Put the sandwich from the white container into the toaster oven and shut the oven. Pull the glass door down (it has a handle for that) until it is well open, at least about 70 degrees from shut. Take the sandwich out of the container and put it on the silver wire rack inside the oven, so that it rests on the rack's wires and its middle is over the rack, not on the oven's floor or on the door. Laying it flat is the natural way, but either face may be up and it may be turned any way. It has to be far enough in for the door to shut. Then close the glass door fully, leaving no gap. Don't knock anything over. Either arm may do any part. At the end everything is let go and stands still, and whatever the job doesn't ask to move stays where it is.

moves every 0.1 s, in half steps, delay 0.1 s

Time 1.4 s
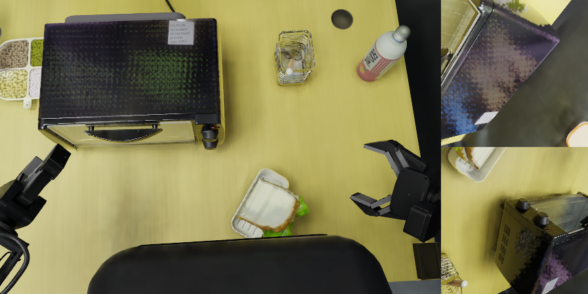C577 R556674283429557541507448585089e603628179 L429661286530543585569428512074e438642166

R462532457518446479500 L532532481494482459493e504458452
R462530457518444477494 L533536485492482459490e499462460
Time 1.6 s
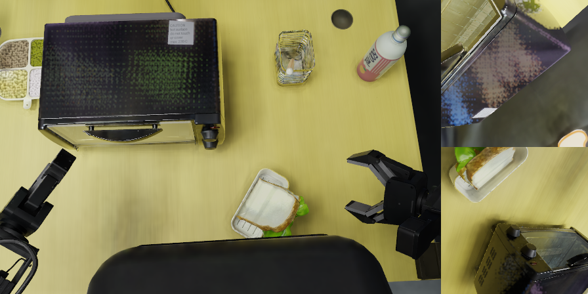C577 R552678278427561530486443581086e607627183 L432663285531540587556419517069e439638161

R461528458518444477500 L537540485492484459493
R463526461518448479494 L535536487494486459490
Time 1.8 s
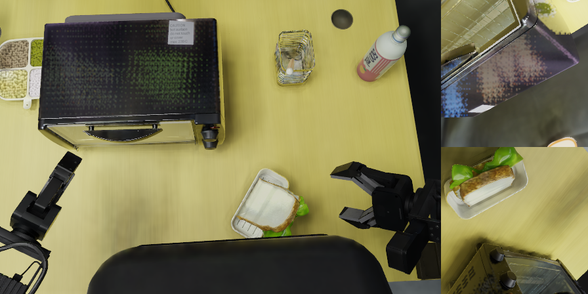C577 R548681273427565519465440572082e611627188 L435666284531537588543412522063e440635158

R465526461516450481500 L533532491493486461493e502480482
R471520469513458485500 L527528492495488469493e493482483
